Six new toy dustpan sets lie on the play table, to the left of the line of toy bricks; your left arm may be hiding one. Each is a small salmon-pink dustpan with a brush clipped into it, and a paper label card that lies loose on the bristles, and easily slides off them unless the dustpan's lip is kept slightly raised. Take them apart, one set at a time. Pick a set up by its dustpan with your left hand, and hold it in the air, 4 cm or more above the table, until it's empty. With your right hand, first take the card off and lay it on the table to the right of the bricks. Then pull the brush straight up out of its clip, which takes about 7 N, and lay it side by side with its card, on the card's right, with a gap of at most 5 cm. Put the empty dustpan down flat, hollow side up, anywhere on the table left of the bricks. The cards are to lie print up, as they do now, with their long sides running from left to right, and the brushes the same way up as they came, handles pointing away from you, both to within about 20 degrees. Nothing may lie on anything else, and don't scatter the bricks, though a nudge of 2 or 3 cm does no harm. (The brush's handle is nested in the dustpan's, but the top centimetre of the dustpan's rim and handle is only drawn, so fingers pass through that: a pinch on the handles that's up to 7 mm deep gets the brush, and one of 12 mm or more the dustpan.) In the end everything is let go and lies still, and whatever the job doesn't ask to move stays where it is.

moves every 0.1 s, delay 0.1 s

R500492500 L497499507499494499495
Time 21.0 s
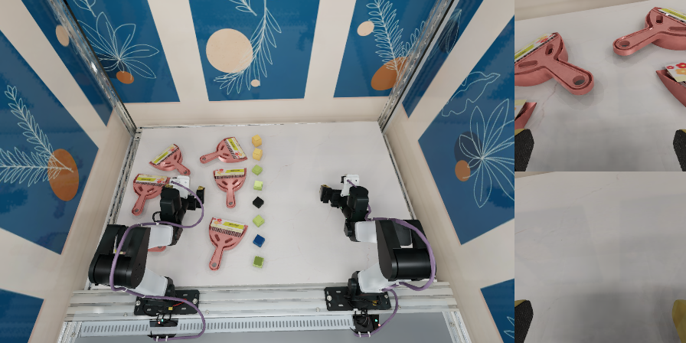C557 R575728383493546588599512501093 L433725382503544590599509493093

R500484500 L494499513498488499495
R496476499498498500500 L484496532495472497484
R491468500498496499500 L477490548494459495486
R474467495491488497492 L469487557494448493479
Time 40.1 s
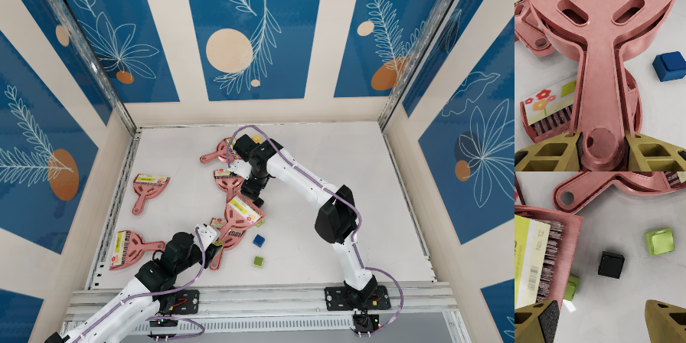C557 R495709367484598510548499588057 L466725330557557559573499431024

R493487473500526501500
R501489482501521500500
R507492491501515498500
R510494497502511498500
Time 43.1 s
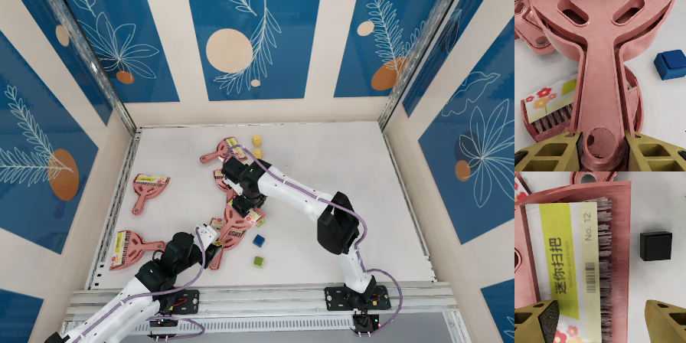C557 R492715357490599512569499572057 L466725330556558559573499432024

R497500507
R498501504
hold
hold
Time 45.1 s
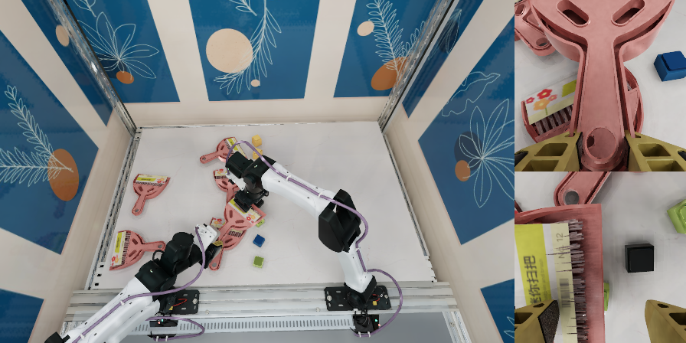C557 R494715362487598514569498572057 L466725330557557559573499432024

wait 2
R501493499
R501487499
R496482493498500502500
R490478488497500504500
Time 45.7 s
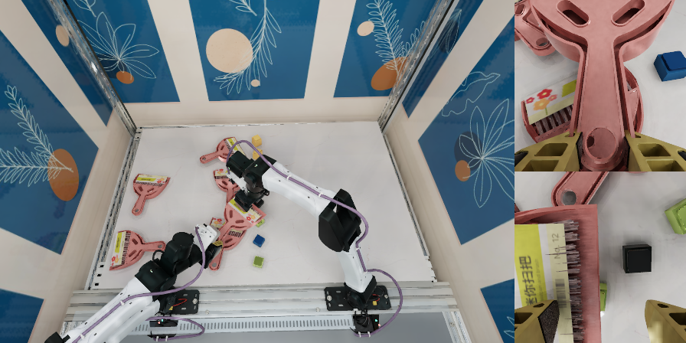C557 R494715362487598515569498572057 L466725330557557560573499432024

R487480483496500505500 L499501499
R487484480495500505500 L498503498
R488488481495501504500 L498504497
R490488484496501503500 L499505497
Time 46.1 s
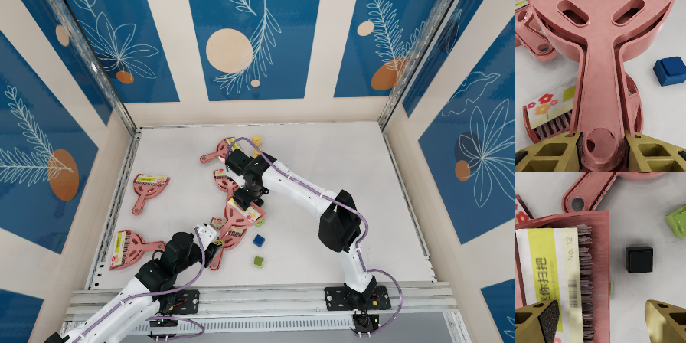C557 R492712361485598514569500573057 L467724331557556560573499432024

R493488488497501503500 L499505497
R495488491497501503500 L498505498
R495489491497501502500 L498504498
R495489491497501502500 L498504498
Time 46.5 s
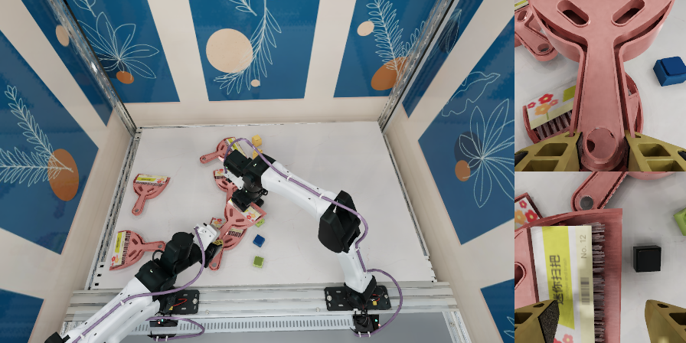C557 R491712360484598513569502573057 L467724331557556560573499432024

R496491492 L499504498
R497496493 L499503498
R500499495
hold
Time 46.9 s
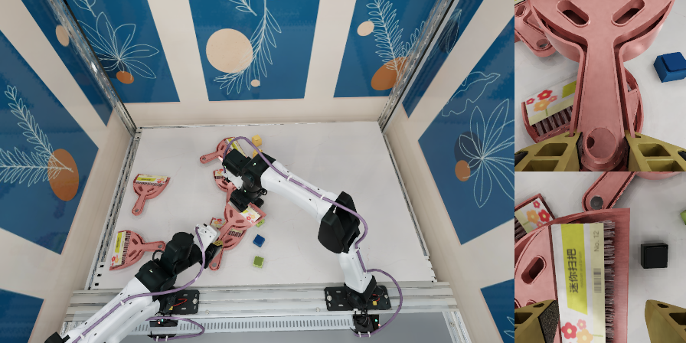C557 R490709358483598510569504572057 L466725330556557559573499432024

hold
hold
R499500502
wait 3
R500508503502500499500
R501515505504499497500
R502521504504499496500
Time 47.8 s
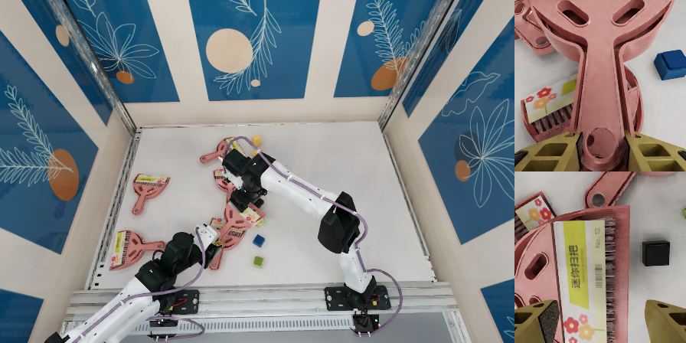C557 R490709357483598510569505572057 L466725330556558559573499432024

R502525505504499497500
R501520507505499498500
R501515510505499499500
R502509513505499500500
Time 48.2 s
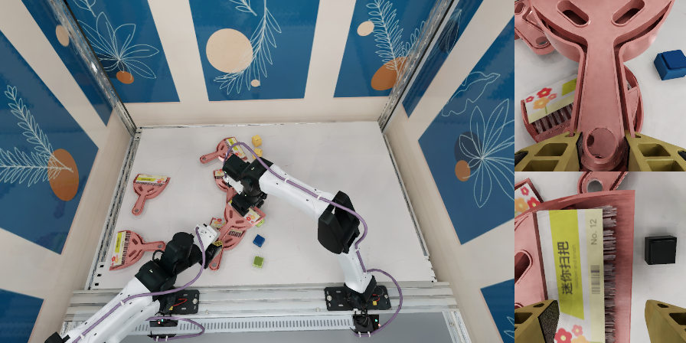C557 R491715357486599509569503572057 L466725330556558559573499432024

R504507513505499500500
R506508513504499500500
R508507514504499499500
R509506515504499500500
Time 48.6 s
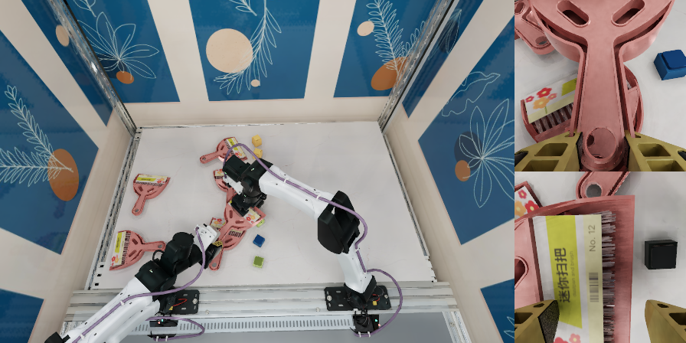C557 R491716358485598510569503572057 L466725330556558559573499432024

R510505515504499500500
R508505513504499499500
R506504510504499499500
R505503509503499499500 L501498501
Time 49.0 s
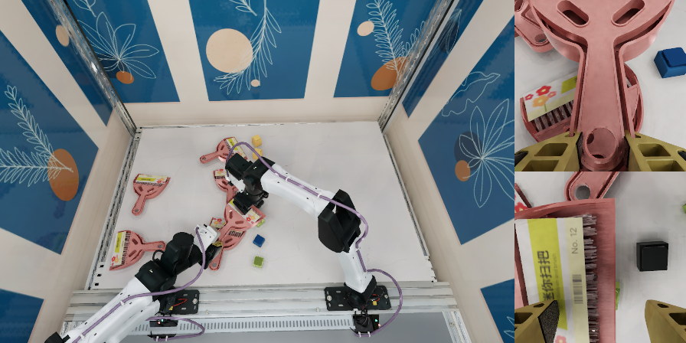C557 R493717359485598511569502572057 L466726330556558559573499432024

R504503508503499499500 L501498501
R504503508504499500500 L501498501
R504503508503499500500 L500498501
R504503508503499499500 L500498502
R504502507 L501498501
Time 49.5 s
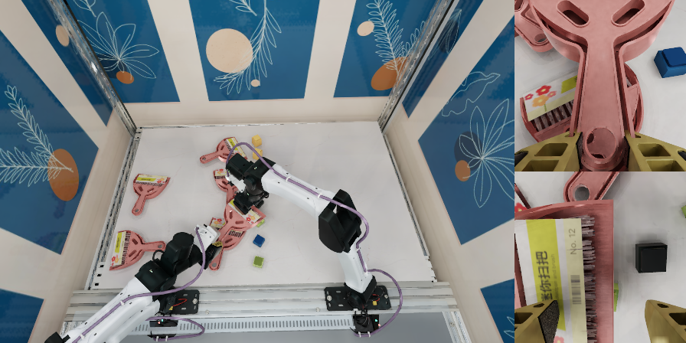C557 R493717360485598512569502573057 L466726330556558559573499432024

R503502504 L501498501
R501502501 L501498501
L500498502
L501498501
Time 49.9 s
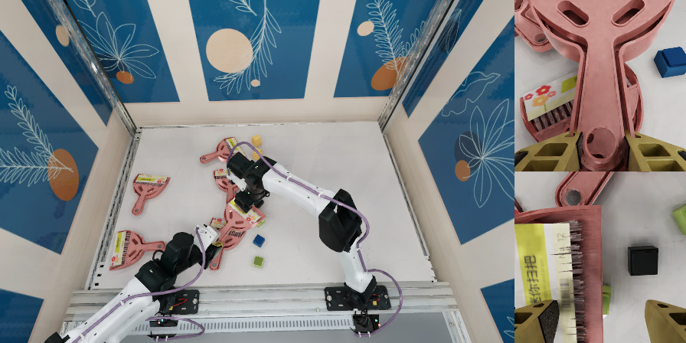C557 R494717362485598513568500573057 L466726330556558559573499432024

L501498501
R502501501 L501498501
R503502502 L501498501
R505502504 L501498501
R506502505 L501498501
R507502506 L501498501
R507502505 L501498501
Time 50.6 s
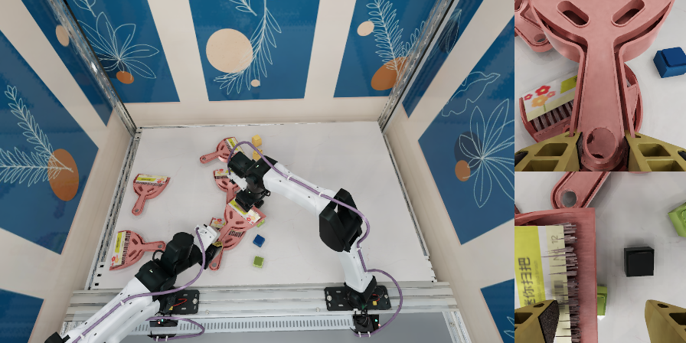C557 R494717363486598514568500573057 L466726330556558559573499431024

R505502503 L501498501
R504502501 L501498501
R502502499 L501498501
R502502499 L500498501
